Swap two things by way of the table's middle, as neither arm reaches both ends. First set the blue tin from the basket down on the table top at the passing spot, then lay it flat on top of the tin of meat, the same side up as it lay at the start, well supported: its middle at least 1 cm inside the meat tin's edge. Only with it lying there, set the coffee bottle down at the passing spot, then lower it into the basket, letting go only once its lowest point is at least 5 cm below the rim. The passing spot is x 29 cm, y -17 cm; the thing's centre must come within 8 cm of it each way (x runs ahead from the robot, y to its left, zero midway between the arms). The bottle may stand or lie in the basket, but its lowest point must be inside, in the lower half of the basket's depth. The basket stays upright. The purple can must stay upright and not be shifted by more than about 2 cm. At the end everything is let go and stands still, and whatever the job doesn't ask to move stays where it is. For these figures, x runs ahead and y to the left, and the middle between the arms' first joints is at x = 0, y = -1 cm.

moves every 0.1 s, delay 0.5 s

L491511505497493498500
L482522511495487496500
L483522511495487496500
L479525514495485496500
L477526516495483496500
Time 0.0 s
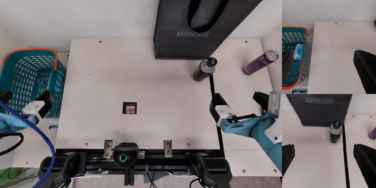C574 R564593274498563578600499503094 L423594277503562578600498498095

L474530518495481495500
L472532519495481495500
L472532519495481495500
L473532519495481494500
L472531519495481494500
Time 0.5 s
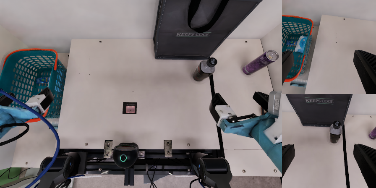C574 R564593274498563578600499503094 L417604280494568573599493515095

L472531519496482495500
L472532519496482495500
L473532519496482495500
L473532518496483495495
L472532518496483495495
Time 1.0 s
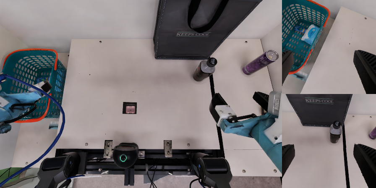C574 R564593274498563578600499503094 L406618287482576562590488541095

L472532517496483496500
L473532517496483496500
L473532518497483496500
L472531519497483496500
L472528520498484497500
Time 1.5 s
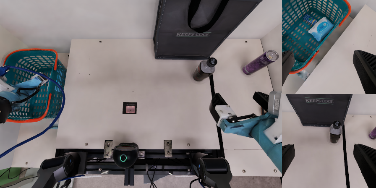C574 R564593274498563578600499503094 L395632294474583550576486563091

L472527520498484497500
L472527520498484497500
L472528520498484497500
L472529520498484498500
L472529520498484498500
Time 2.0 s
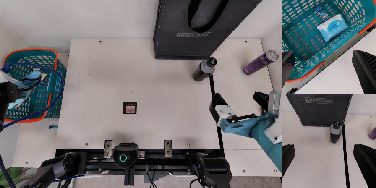C574 R564593274498563578600499503094 L385647299469589535558488581091

L472529519498484498500
L473529519498484498500
L473530518497484498500
L474531516497484499500
L474532514496484499500
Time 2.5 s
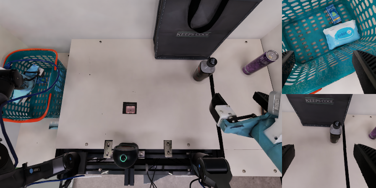C574 R564593274498563578600499503094 L375661305467592522538491592091

L474533513496484499500
L476531511496485499500
L483521507496489499500
L485517505497490500500
L487514504497491500500
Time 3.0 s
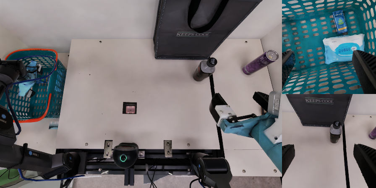C574 R564593274498563578600499503094 L366673312467593513519493598091

L488513505498492500500
L489512503497493500500
L491509502498494500500
L492507501498495500500
L494506501498495500500
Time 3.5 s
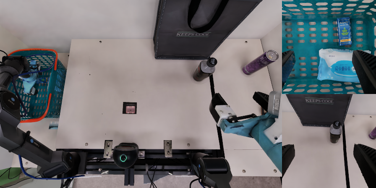C574 R564593274498563578600499503094 L357686317467594503501498600091

L494505501498495500500
L494505501498495500500
L495505500499496500500
L497503499499497500500
L498501499
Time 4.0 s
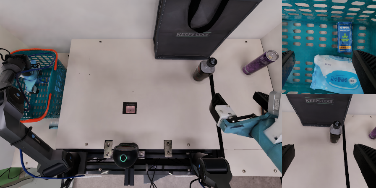C574 R564593274498563578600499503094 L355690319467595499495500600091

hold
L499498499
L499498498
L499498498
hold
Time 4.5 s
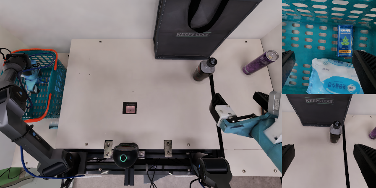C574 R564593274498563578600499503094 L353693320468595496491501600091

hold
hold
hold
hold
L493510510500500503500
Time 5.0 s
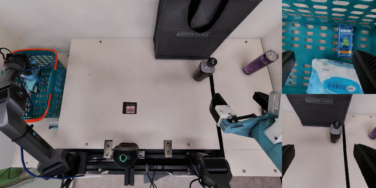C574 R564593274498563578600499503094 L353693319468595495490502600091

L487519519499501506500
L487519518499501506500
L488523514499502506500
L491524512499502505500
L492523511500502504500
L494521509500503503500
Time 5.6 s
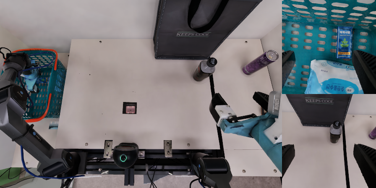C574 R564593274498563578600499503094 L350695322466594495489501599091

L496518507501503502500
L496515507501502501500
L497512506
L496510505
L497509505
